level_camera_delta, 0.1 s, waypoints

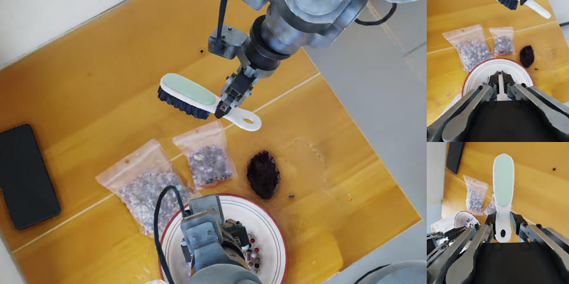R 17 1047 361, -36 90 -24, 47 40 79, 31. L -2 1065 183, -5 89 45, 95 -10 29, 7. Camera 1139, 0 96 28, 100 0 0

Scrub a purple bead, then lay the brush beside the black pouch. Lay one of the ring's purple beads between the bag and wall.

R520489479480488508469 L493492517521513504494
